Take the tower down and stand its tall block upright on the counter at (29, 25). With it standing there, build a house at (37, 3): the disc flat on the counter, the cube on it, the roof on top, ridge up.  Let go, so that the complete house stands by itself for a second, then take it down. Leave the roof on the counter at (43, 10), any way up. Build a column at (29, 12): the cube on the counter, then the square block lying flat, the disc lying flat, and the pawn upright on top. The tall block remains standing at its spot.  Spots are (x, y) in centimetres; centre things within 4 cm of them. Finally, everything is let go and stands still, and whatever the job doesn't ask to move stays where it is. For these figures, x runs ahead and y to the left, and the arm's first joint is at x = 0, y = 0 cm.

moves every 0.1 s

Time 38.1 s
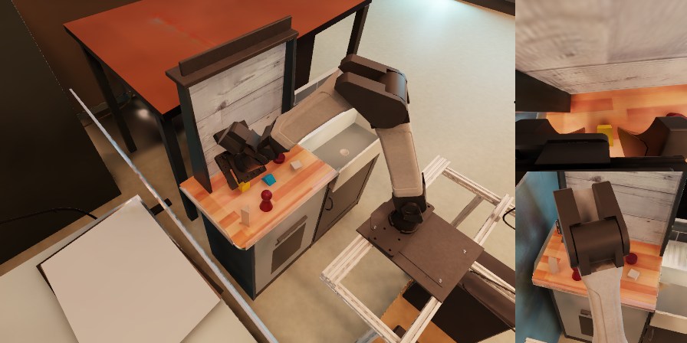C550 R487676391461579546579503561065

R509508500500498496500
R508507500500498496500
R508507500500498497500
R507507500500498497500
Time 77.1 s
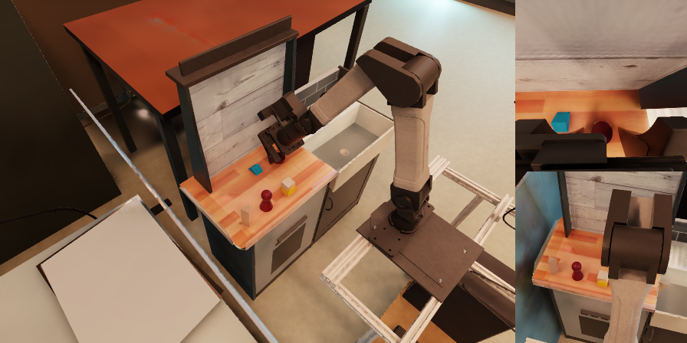C550 R517679418461581544575500566067

hold
R501500501501500500460
R500499501501500500460
R500500500500500500460
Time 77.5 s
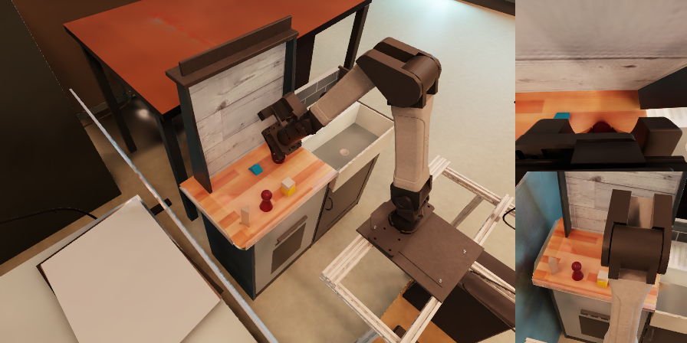C550 R517679419461580545575500566037

R500500500500500500463
R500500500500500500464
R500499500500500500464
R493480505503499504490
R486459511507499507490
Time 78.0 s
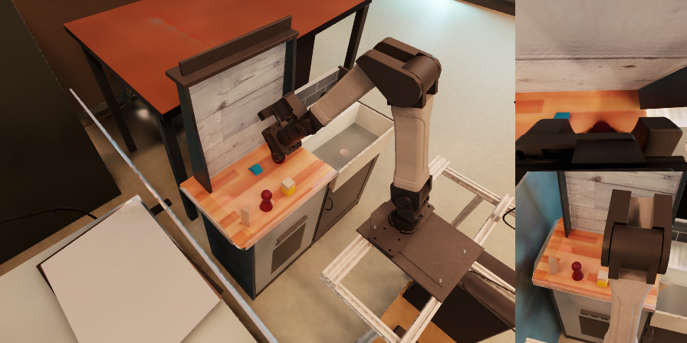C550 R517679419461581545575500566037

R490446499506494506490
R493435488505488505490
R496440467504479504490
R497452448502471503490
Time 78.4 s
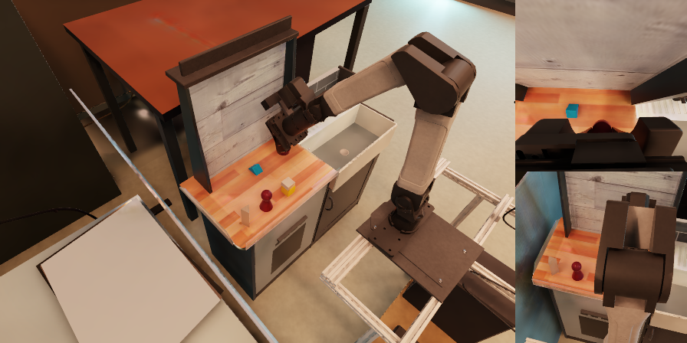C550 R520664413457580543569498572037

R500472432500466501490
R503486426499465500490
R503498438498470500490
R502503449498475501490
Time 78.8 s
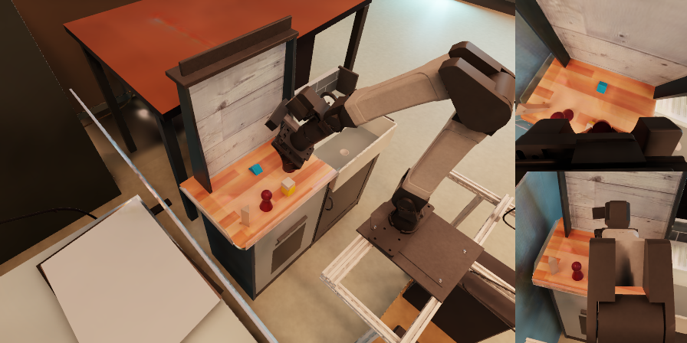C550 R523662392449582526544499590037

R501510469498483501490
R501515480498489501490
R494510492501494503490
R490508496501495504490
